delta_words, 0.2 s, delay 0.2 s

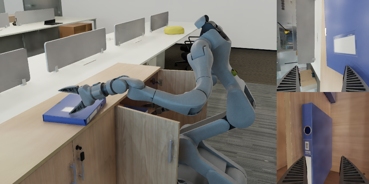R 49 977 2196, -86 38 34, -35 -93 14, 91. L -365 539 1334, -88 38 30, 36 93 -12, 118. Camera 1056, 0 34 94, 100 0 0

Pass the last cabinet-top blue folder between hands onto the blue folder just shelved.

R right 87 up 21 near 31 tipright 1 open 21 L left 4 down 11 near 1 tipaway 0 open 2
